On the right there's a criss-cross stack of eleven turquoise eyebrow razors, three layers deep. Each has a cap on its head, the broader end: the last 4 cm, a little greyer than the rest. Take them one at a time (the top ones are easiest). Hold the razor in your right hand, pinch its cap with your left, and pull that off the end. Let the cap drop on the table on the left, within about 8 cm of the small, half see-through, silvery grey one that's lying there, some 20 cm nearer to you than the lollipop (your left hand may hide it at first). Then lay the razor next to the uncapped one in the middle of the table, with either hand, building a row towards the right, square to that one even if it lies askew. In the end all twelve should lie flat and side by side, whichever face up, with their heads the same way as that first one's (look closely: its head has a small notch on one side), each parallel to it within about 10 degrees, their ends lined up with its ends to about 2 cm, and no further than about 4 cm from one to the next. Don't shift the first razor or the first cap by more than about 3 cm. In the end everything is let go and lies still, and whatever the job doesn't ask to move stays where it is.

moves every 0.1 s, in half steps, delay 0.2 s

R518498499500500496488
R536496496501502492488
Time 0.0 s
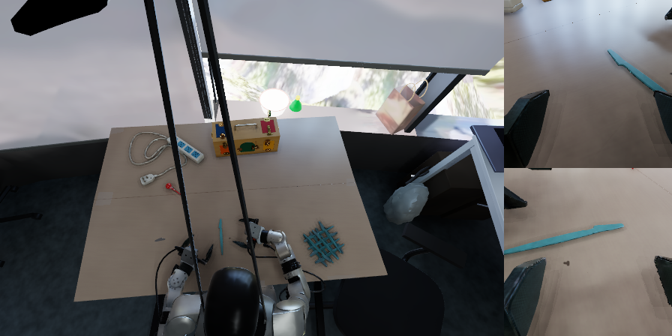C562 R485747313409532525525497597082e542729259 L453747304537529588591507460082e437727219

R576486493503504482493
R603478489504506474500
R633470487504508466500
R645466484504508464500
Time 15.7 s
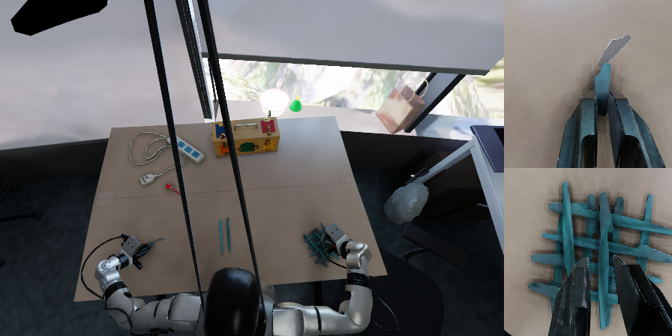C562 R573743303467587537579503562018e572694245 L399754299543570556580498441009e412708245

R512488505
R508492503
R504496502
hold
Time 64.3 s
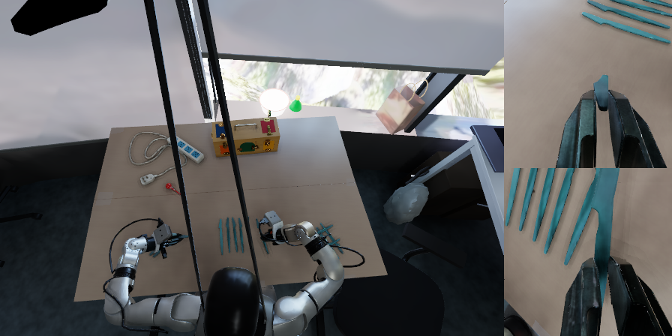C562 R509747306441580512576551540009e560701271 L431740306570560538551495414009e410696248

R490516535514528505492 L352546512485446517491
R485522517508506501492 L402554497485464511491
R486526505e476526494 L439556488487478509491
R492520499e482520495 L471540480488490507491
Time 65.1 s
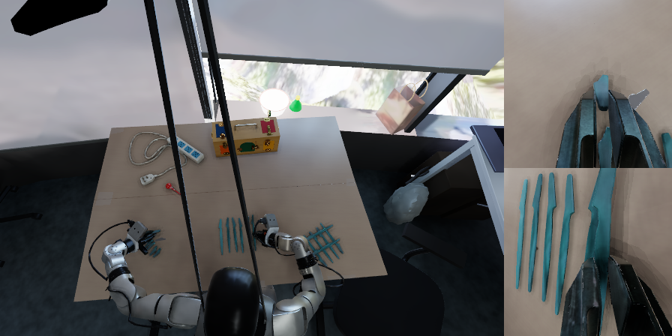C562 R503753312438570535578559521010e552722262 L403751312545569557580498440009e412705253

R496498494 L491502493
R496484494 L494498498
R498470494500496500500e490504505 L494498498
R525458490503474490500e512474523 L496498498
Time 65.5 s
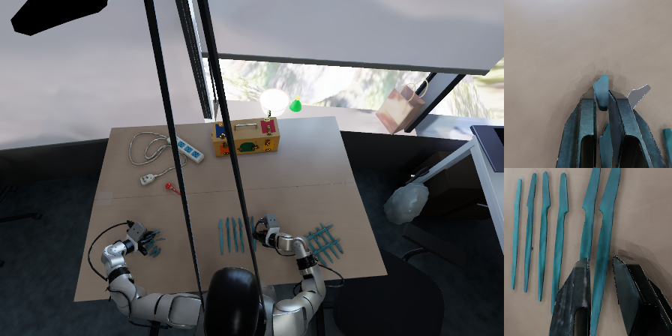C562 R503753312439571535579558519018e553721263 L402751311544570557580498440009e412705254

R555452490507454479500
R591466484510434465506
R605484475511424459506
R622500474517418453500
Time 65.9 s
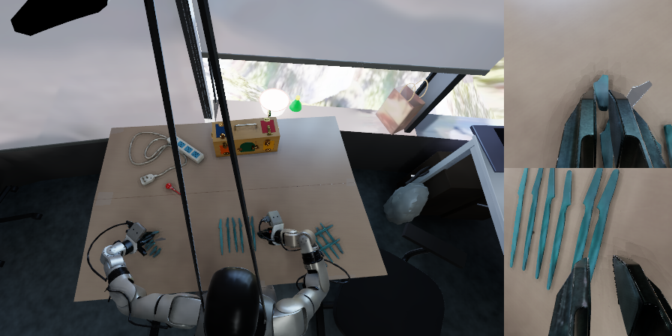C562 R510746311440575527579550536019e556715265 L401751310544570556580498440009e412705254

R618502472519412457500
R612504472521406462500
R614504472522404464500
R619500476524404466500
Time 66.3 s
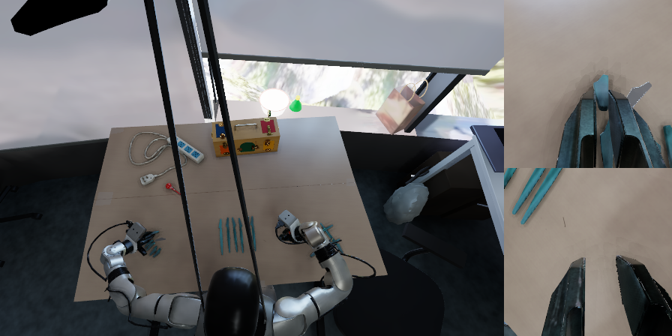C562 R532744308453588511563524574023e565696265 L402751310544570556580498440009e412705253

R623496480524404466500
R625494479519404463500
R627492479517406461500
R617494480511414459500
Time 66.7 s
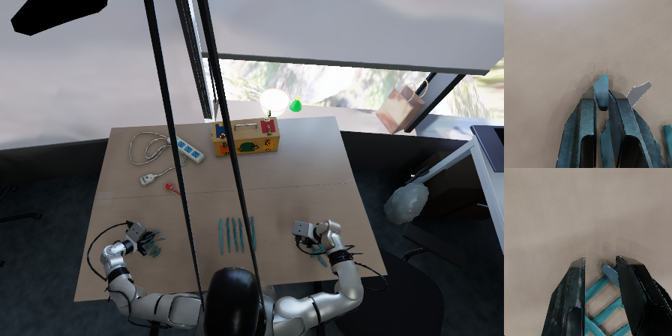C562 R552744304468595501516504599023e568690260 L402751310544570556580498440009e412705253

R605494481507424457500
R575494485504446466500
R551496488502462474500
R528498494501482486500
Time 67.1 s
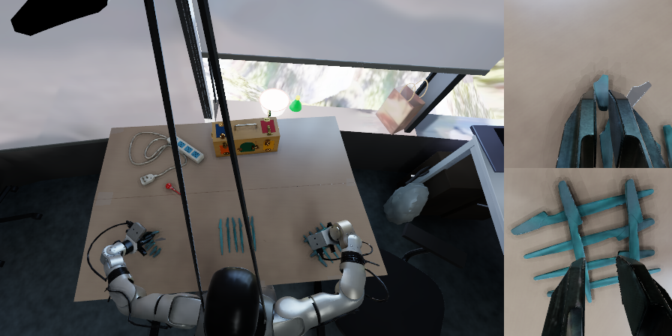C562 R571743302492600499467499594023e569689259 L402751310544570556580498440009e412705253

R518496497499494492500
R510496497
R506496498
R504498498
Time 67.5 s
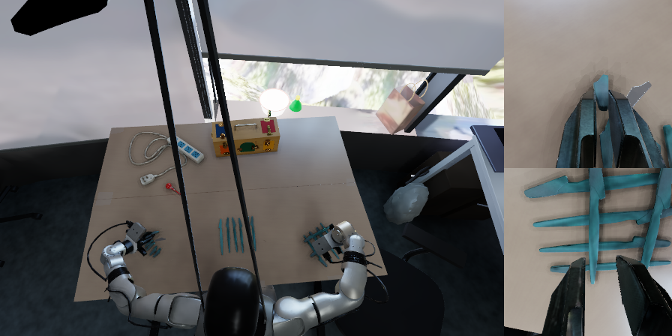C562 R576743301500600498455501589023e568689260 L402751310544570556580498440009e412705253

R506498498
R506498500
R504498500
hold
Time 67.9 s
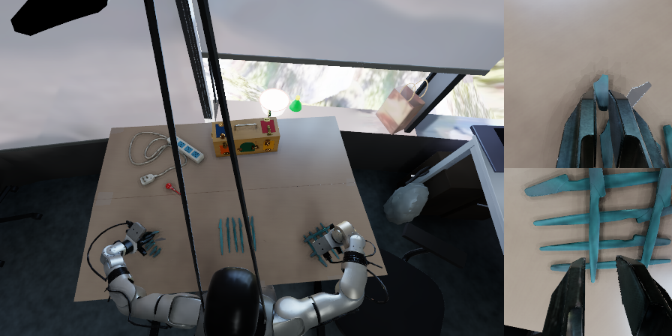C562 R576743301500600499455501589023e569689259 L401751310544570556580498440009e412705253

hold
hold
R500516498 L500500500500500500519
R500534496500498500500 L500500500500500500519
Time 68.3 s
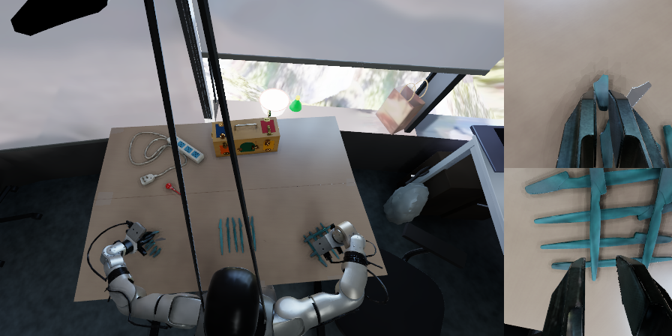C562 R576742301501600499456501590023e568689260 L401751310544570556580498440009e412705253

R500556496 L500500500500500500514
R502566496
R504556498
R506542496
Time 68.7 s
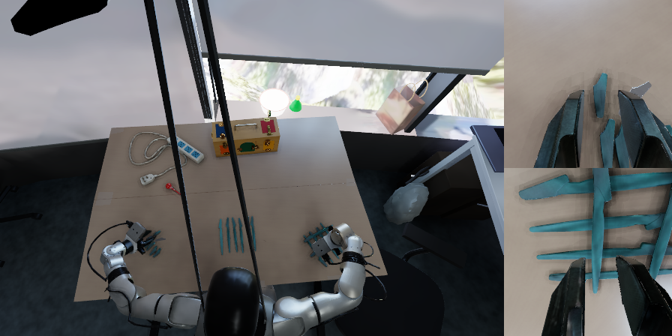C562 R576749300500600498455502589023e568691260 L401751310544570556580498440027e412705253

R504524498
R504514496
R502506496500500500477
R500504496500500500477
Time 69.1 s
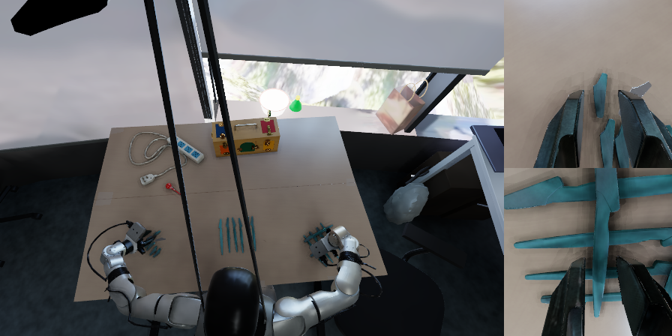C562 R576755300501600499455502589023e568694261 L401751310544570556580498440027e412705253

R500504496498500500490
R502504498498500500492
R502504498498500500492
R500504498500500500492
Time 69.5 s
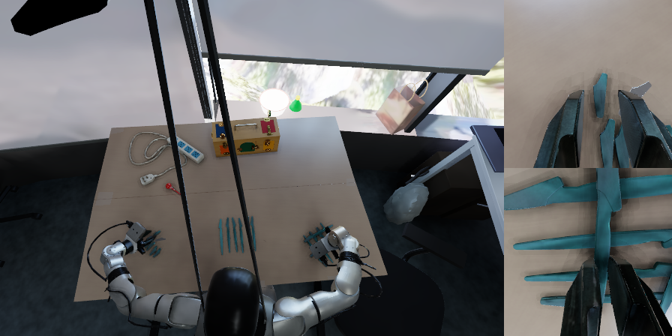C562 R576755300501600499455501589009e568694261 L401751310544570556580498440027e411705253

R498488498 L502486500
R498472498 L504472500
R468450500498506506492 L540462497504510498500
R438434504497514512492 L576456499510520493500
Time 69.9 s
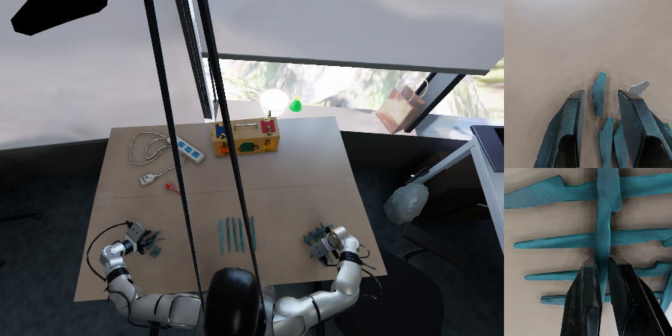C562 R576755300501600499454502589009e568693261 L401750310544571556580498440027e411703252

R386444508495524520492 L622458498515532489500
R354460508494530526492 L646458502519538487500
R338472505494536528492 L660460499521542485500
R338474505494538528492 L660460497521542483500
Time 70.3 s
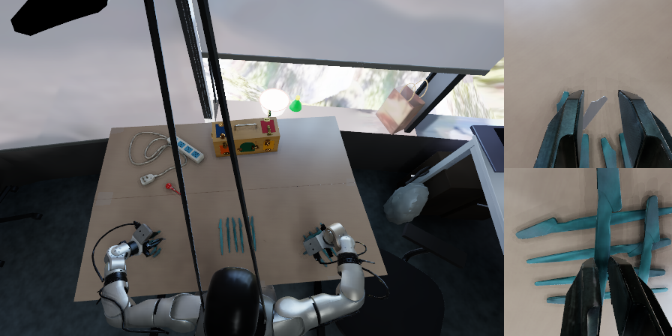C562 R565746299494600495463502593009e569690259 L414745307551569551572497431027e409696246

R338476503496538528492 L658464491519542483500
R342478505498538528492 L655470487515542485500
R360478504500536524492 L655476481511542485500
R376480504499532520492 L653486474505542486500e504542536
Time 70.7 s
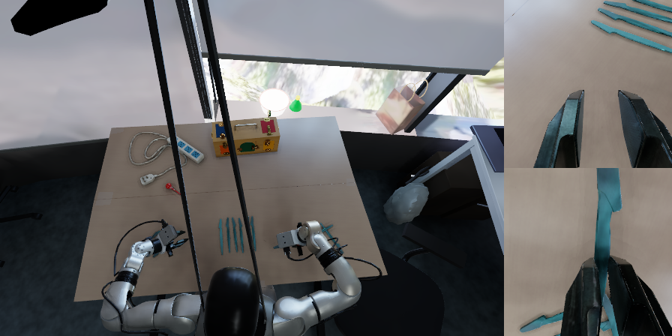C562 R536743300476597494483502599009e567691263 L442738306570558542552500414027e409694246

R414484504501524514492 L650492470503542486500e511564545
R442486504503518510492 L648500468499542486500
R474488508504510506492 L632502469497538490500
R484488507504504504492 L618506470495534492500
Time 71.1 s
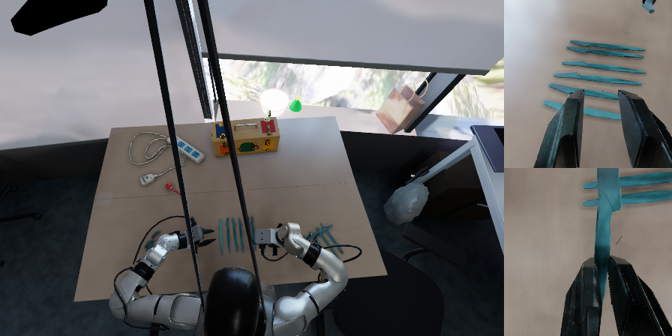C562 R515742299465594497502503600009e562696271 L473732304586545524525504403027e412702255

R493488509 L585506476498526496500
R493490509 L561506484500518498500
R493490509504498502492 L531506490500510500500
R492490507504498502492 L518502495
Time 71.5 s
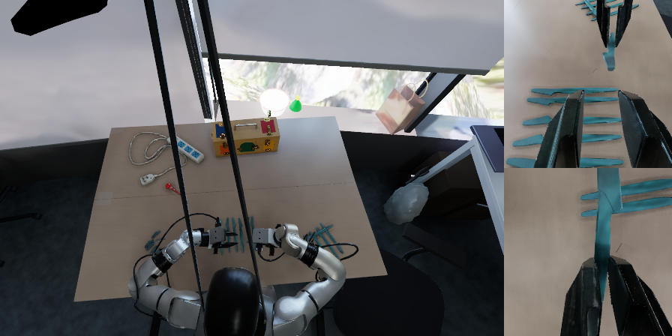C562 R514741299464593498504504600009e561697272 L489731301591541509509502400027e416710263

R496492506 L508500497
R498496504 L508496497
L508494499
L508494499
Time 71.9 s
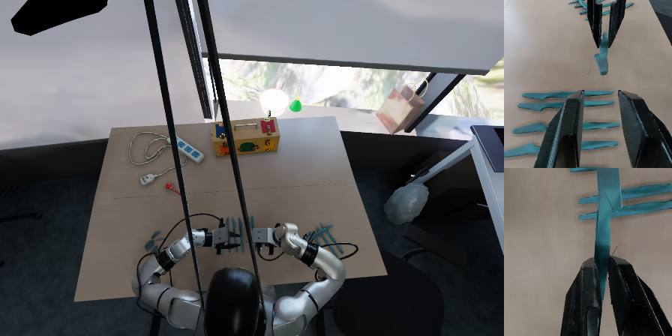C562 R513740300464593499503502600009e560696272 L491733300590542507507501400027e418711265

L506496498
L504498498
hold
hold
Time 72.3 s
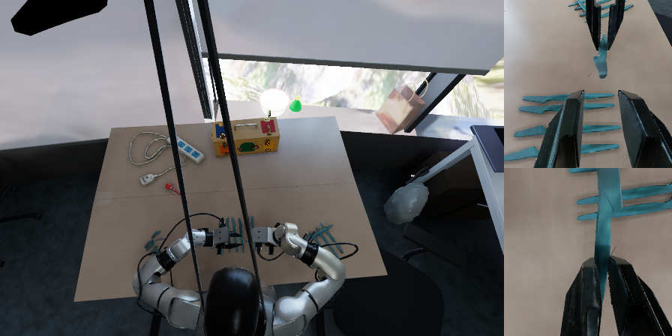C562 R513740300464593500503502600009e560696272 L491732300591542507507502400027e418711265

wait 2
L512504501
L522510500500498500500
L534516502502496502500
L540522501502494504500
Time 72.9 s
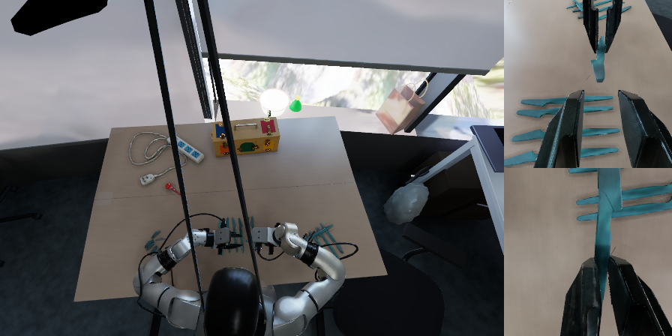C562 R513740300463593500503502600009e560696272 L493732300591541506506502400027e419712266

L536520502
L526518502
L516514503
L512512505
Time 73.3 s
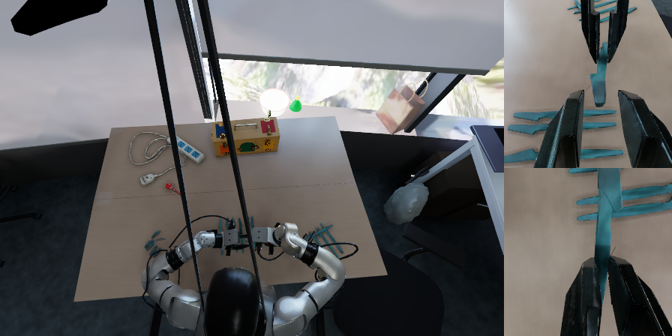C562 R513740300463593500503502600009e560696272 L500735300591541508508504400027e422716269

L506508504500498502473
L502504502500500500473
L500504500498500500486
L500502500498500500490
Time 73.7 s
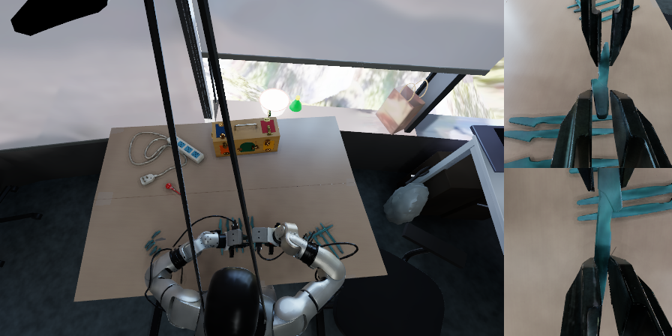C562 R513740300463593499503502600009e560696272 L502736301590542509508504400012e424717270

L500502500500500500490
L500502500500500500490
L494500500
L486496501
L468488500
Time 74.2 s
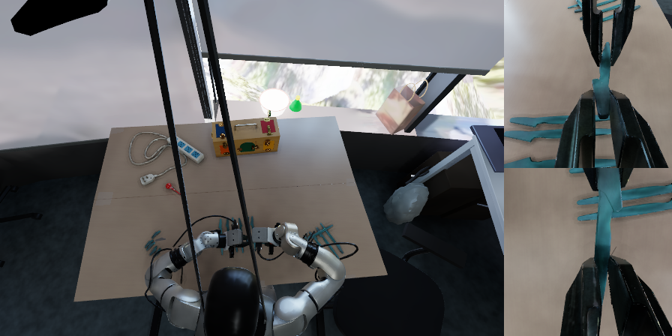C562 R513740300463593499503502600009e560696272 L502736301590542509508504400011e424717270

L454480501
L444472502
L444470502
R500500504496510500492 L452468501
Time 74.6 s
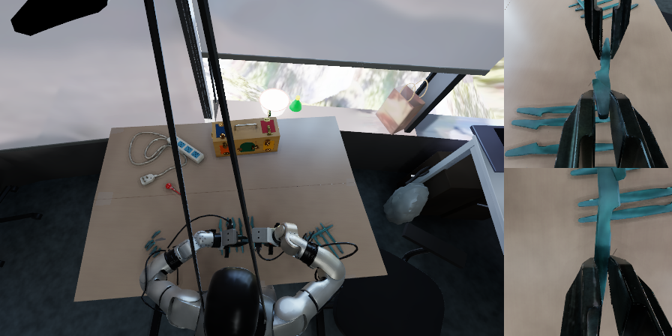C562 R513740300463593499503502600009e560697272 L496734301590542509508504400011e421714268

R498502506492518501492 L462468501
R497504514480542501492 L438478502500490500490
R495506520470562502492 L410488504498480506490
R496510526458582507492 L382502504499466510490
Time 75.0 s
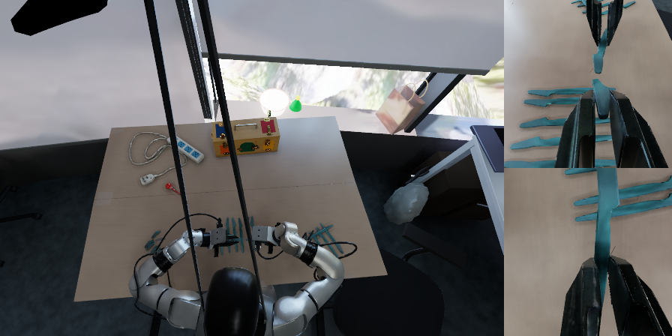C562 R513740301463593499510505599009e559697273 L487731301590543509509503400011e415708262

R498512528453594511492 L372504509501458510490e474428416
R498512530451600519492 L363508513503450514490e486442419
R498514524452600527492 L361500526507450516490
R485516517457594539492 L358500528507450518490
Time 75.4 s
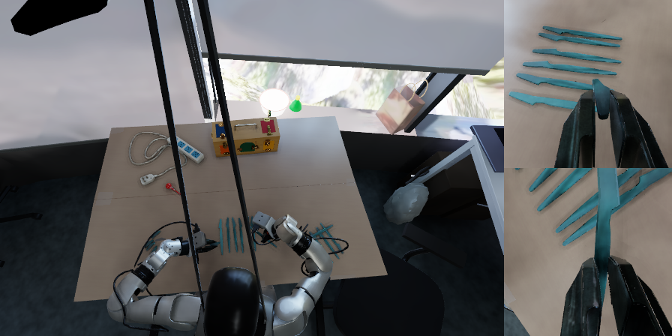C562 R512742307459591499555525580009e553702278 L465737297581553523531495405011e410697249

R471518520465590546492 L355506526503450518490
R471526518479564538492 L349520514495450518490
R473530518492540527492 L346528511489448519490
R481530513499516510492e497516490 L362534505487454515490
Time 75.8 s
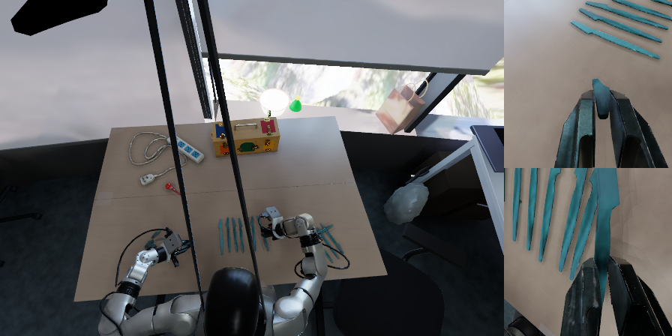C562 R510749311442581507580555525009e551709276 L437741300562562548562499422011e410694237

R484528507500506504492e500506496 L378540500487458511490
R488516501 L422544497490474507490
R490508499 L457546493492486505490
R494502496500498502514 L483530493496496502490
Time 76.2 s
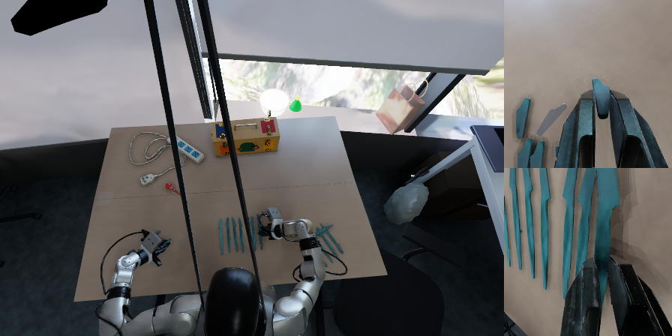C562 R508753313440579511579558518009e551712274 L417747301545569557579499439011e410696236

R496502496500498502510 L489516493
R494500494500498502506 L492506495
R496500496 L494502496
R496486496 L494502496
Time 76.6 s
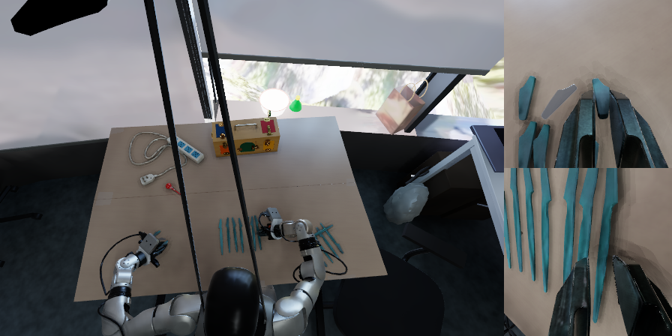C562 R508753313439578511579559519018e551712274 L416751300544570557580498440011e410698236

R498474496 L494500498
R522460497503478492500 L496498500
R544452501511460481500
R578468499518438467506
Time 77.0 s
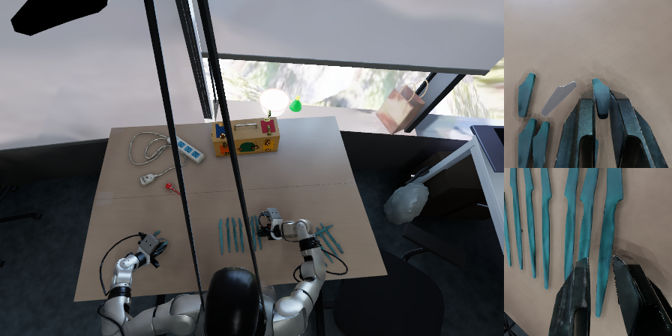C562 R508751313440579510579558520018e552710274 L415751300544570556580498440011e410698236

R598490491521426458506
R610500492529418456500
R605508489529412460500
R604506491532408468500
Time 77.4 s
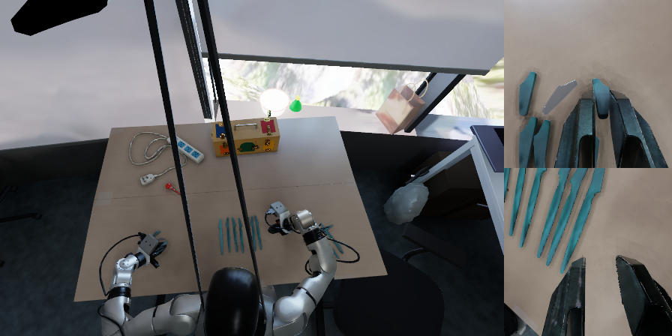C562 R522744314453588503575539554023e556696277 L415751300543570557580498440011e410698236

R602500497532406472500
R602496501532404476500
R602492503531402478500
R608494503524404474500
